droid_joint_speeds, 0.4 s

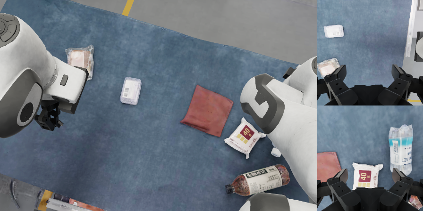R joints 18 12 -24 -135 11 146 -38, 511 -305 118, 0 2 -100, -36 -93 -2, 85. L joints -1 -41 0 -153 -1 112 45, 329 240 323, 1 -1 -100, -100 1 -1, 85. Camera 147 -40 1019, 32 8 -94, 25 -97 0

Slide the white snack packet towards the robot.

[0.03, -0.01, 0.01, 0.01, -0.03, -0.03, 0.08, 0.00, 0.00, 0.00, 0.00, 0.00, 0.00, 0.00, 0.00, 0.00]
